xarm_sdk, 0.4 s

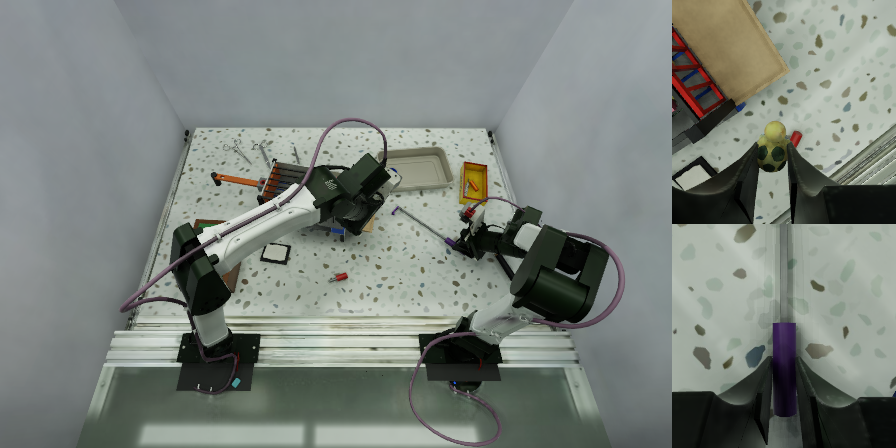R 289 -350 19, 49 59 -64, 76 -64 0, 18. L 261 -42 192, 38 -34 -86, -70 -71 -3, 20. Camera -113 11 860, 49 0 -87, 0 -100 0
right.set_servo_cartesian([288.7, -349.8, 19.5, -179.8, -49.9, 49.7])
right.set_gripper_position(181)
left.set_servo_cartesian([261.4, -42.2, 191.7, -178.2, -30.9, -45.4])
left.set_gripper_position(193)

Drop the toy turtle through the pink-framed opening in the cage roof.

right.set_servo_cartesian([288.5, -349.7, 19.4, -179.7, -49.9, 49.6])
right.set_gripper_position(0)
left.set_servo_cartesian([318.1, -4.1, 244.8, -180.1, -37.4, -37.4])
left.set_gripper_position(0)
